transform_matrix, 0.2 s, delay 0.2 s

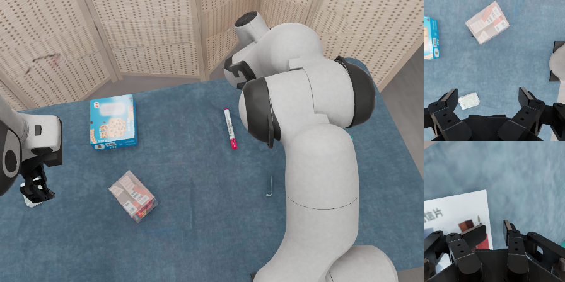R 596 -415 14, -26 -41 -87, -52 -70 49, 28. L 328 248 293, -2 0 -100, -100 0 2, 85. Camera 9 -48 999, 42 -9 -90, -20 -98 0
right matrix: 0.816 -0.516 -0.259 0.596 -0.577 -0.704 -0.415 -0.415 0.031 0.488 -0.872 0.014; gripper: 0.028
left matrix: -0.001 -1.000 -0.025 0.328 -1.000 0.001 0.003 0.248 -0.003 0.025 -1.000 0.293; gripper: 0.085

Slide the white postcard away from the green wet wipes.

right matrix: 0.816 -0.516 -0.260 0.595 -0.577 -0.704 -0.414 -0.414 0.031 0.488 -0.872 0.014
